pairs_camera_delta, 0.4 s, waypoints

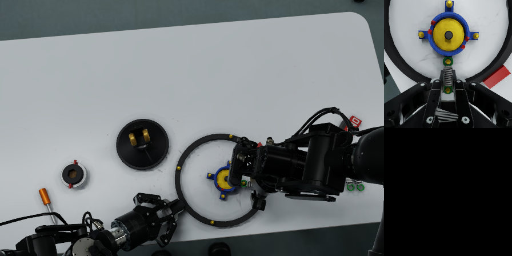R 151 138 1019, -8 27 96, 21 -94 28, 16. L -38 188 1012, 70 -25 67, -53 -82 24, 20. Camera 1044, 0 -29 -96

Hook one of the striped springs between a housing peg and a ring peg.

R: position x=+2 y=+1 z=+3 rotation rx=+0.6 ry=-3.3 rz=+1.5 grip=-16 | L: position x=+0 y=+0 z=+0 grip=-20
